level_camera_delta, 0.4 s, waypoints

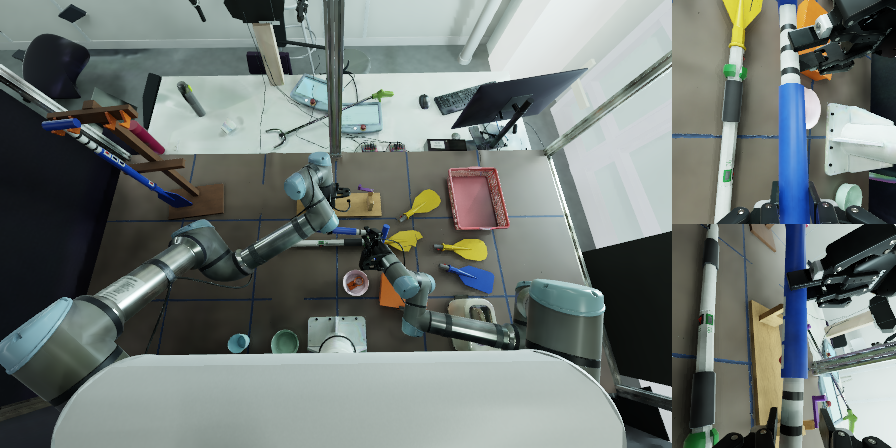R 118 1047 307, -38 50 78, 14 -80 58, 42. L -33 1026 318, 9 83 -55, 9 -56 -82, 29. Camera 1276, -1 95 32, 100 1 0

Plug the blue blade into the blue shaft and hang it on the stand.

R576471449472495501501 L500500500500500500471
